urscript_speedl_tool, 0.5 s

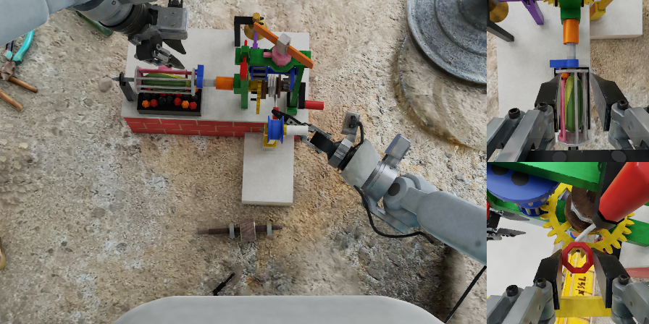R 65 981 357, -83 -4 56, 14 95 27, 27. L -109 878 422, 40 92 0, -4 2 -100, 27. Camera 1201, 0 97 26, 100 0 0

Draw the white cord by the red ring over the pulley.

speedl(in_tool([-0.001, -0.019, -0.002, 0.03, -0.09, 0.00]), a=5) # right
rq_move(255) # right
speedl(in_tool([0.000, 0.000, 0.000, 0.00, 0.00, 0.00]), a=5) # left
rq_move(185) # left
